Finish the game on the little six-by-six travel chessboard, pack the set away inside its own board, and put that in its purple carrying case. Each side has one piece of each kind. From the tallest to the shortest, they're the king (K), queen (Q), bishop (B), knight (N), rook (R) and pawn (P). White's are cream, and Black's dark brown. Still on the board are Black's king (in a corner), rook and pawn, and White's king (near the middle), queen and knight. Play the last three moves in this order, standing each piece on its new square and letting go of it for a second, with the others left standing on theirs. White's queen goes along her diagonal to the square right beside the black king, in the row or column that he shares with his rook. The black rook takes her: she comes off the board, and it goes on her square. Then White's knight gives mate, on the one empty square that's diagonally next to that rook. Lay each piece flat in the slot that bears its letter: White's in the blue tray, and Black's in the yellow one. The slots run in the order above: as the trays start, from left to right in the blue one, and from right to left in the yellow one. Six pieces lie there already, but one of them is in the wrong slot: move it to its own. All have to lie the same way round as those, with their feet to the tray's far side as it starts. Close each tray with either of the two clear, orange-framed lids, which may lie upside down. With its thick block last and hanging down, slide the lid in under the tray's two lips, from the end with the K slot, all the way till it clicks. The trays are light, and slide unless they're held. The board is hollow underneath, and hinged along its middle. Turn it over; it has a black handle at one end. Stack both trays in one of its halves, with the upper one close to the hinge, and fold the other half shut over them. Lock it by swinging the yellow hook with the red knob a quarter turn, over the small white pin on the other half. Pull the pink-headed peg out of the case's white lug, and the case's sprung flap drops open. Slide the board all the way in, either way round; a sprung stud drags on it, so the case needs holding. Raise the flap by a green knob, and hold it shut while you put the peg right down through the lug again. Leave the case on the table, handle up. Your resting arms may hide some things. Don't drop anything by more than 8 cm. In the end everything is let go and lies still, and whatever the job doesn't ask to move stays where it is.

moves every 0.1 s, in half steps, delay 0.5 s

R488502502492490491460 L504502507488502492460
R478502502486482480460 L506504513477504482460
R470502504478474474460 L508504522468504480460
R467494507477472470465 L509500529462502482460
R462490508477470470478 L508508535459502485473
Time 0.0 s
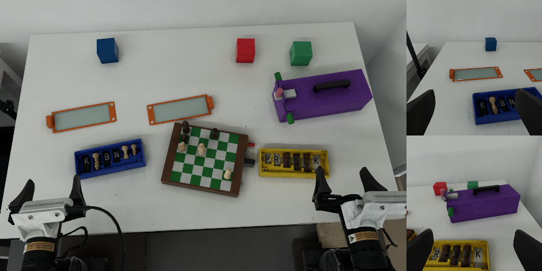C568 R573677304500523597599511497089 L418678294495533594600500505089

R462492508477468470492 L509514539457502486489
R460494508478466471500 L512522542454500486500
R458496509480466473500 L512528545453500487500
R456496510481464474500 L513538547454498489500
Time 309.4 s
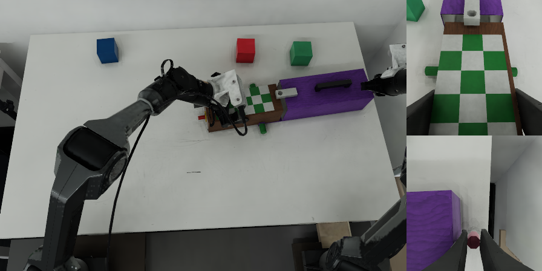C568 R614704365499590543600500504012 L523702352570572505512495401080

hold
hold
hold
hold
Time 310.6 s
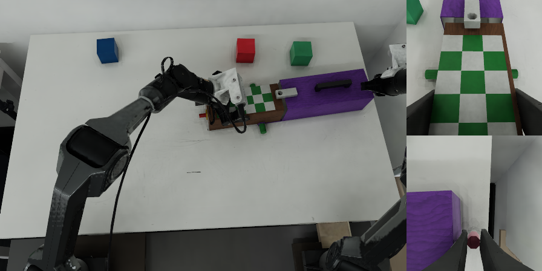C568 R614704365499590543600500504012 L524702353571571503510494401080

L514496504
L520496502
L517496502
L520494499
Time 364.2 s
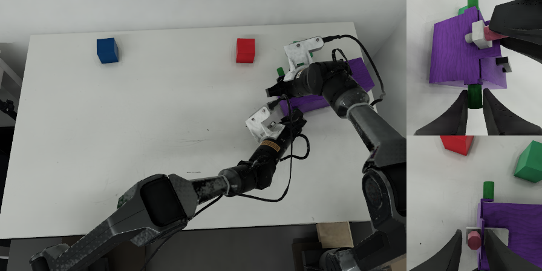C568 R551694359490590543597499525025 L558701342562526574538407500015

R500490503 L500494500500500497517
R500492503 L496482511503496495500
R500494503 L493476519504492492500
L491476518504494492500
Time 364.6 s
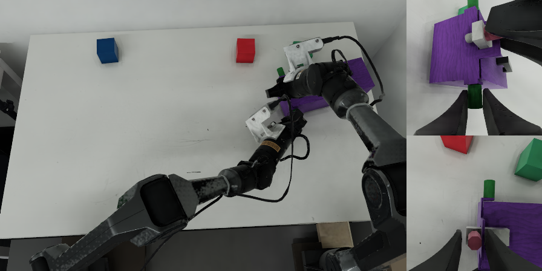C568 R551694359490590543597499525025 L558701342562526574538408500017

L494478515505494493500
R502488499 L496480511503496495500
R500472497 L498484510
R506456492 L491486495
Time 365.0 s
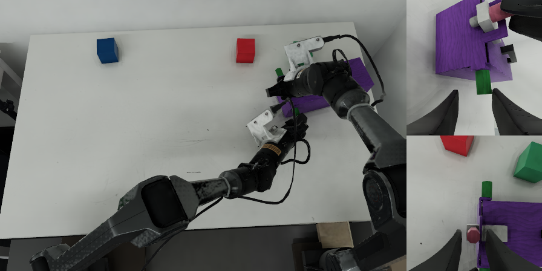C568 R551693360490589544597499525025 L559704339564529571541409501036

R513446484 L483484480
R520446478 L477486467
R525450477 L478490464
R525460480 L483494464
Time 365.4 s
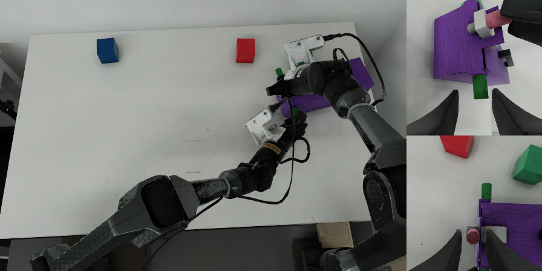C568 R550691360490589545597499525025 L559703340563527573539408500036

R518474485 L491496471
R512490490 L490498472
R506500495 L488498473
R505504496 L488500473
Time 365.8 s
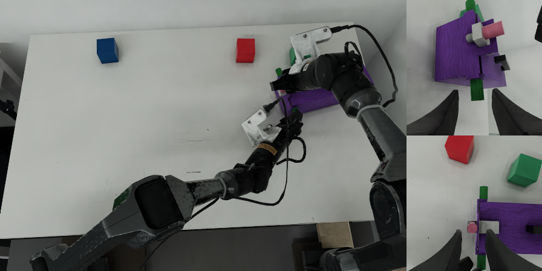C568 R552682358489588546597499525025 L555700339562526574538407501036

R504506499 L490500475
R504506499 L491502476
R504504499 L491502476
R502504499 L491502476
